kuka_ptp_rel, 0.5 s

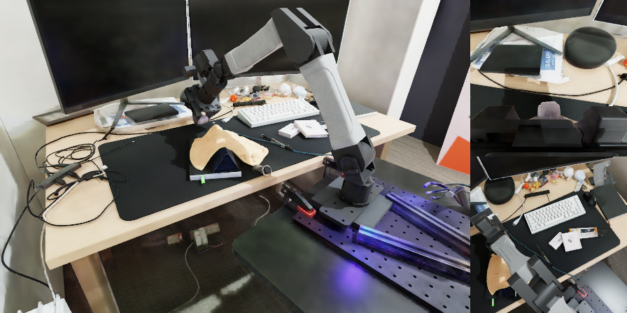R joints 4 125 91 -10 6 6, 553 25 44, 73 -6 -69, -8 -100 0, 45. Camera -163 550 410, 62 -60 -50, -69 -72 1

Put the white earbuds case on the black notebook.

PTP_REL {A1 -3.85, A2 -3.20, A3 -3.36, A4 0.68, A5 -2.60, A6 -2.48}
GRIP(0.0)
